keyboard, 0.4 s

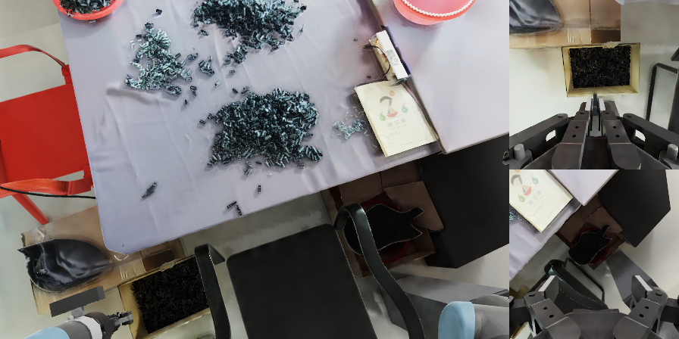R 472 533 133, 2 100 -2, 90 -2 -44, 85. L -316 808 -153, -1 100 0, 94 1 33, 6. Camera 834, 0 97 24, 100 0 0

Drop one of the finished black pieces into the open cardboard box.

L> s1 x4
